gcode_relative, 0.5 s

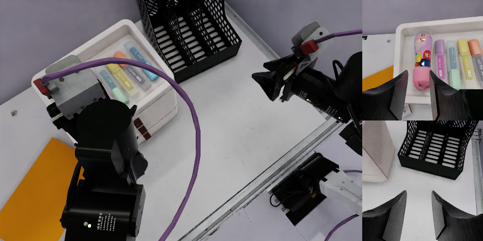R 304 -294 277, 95 11 -29, 12 -99 0, 36. L 440 62 348, 96 5 -27, 2 -99 -12, 32. Camera 211 0 753, 22 -16 -96, -60 -80 -1

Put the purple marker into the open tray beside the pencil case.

T2 G91 G1 X-10.2 Y9.0 Z3.3 A0.2 B-1.2 C-0.1 S30.9
